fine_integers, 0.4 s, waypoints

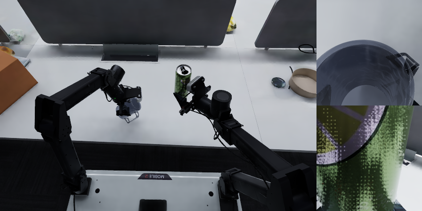R 327 -110 237, 69 71 -15, 71 -70 -1, 58. L 341 129 88, 2 -31 -95, -99 -14 2, 74. Camera -139 -45 833, 55 4 -83, 3 -100 -3
32747,-10986,23749,-19038,-7821,-16263,5764,34129,12927,8775,21923,-18981,3311,7393

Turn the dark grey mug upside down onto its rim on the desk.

32731,-10987,23725,-19055,-7803,-16276,4624,34538,12020,9161,19603,-17137,6768,6198
